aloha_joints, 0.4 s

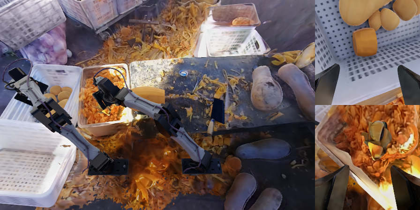R joints 57 141 128 -27 -2 11, 345 290 363, 40 66 -64, 76 -63 -17, 61. L joints 47 137 129 -47 -10 -23, 380 684 355, 25 53 -81, 94 -32 9, 87. Camera -148 -10 1193, 49 -1 -87, -1 -100 0
[0.826, 2.388, 2.243, -0.820, -0.174, -0.399, 1.00, 0.989, 2.452, 2.235, -0.475, -0.026, 0.198, 0.70]

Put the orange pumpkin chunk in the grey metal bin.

done
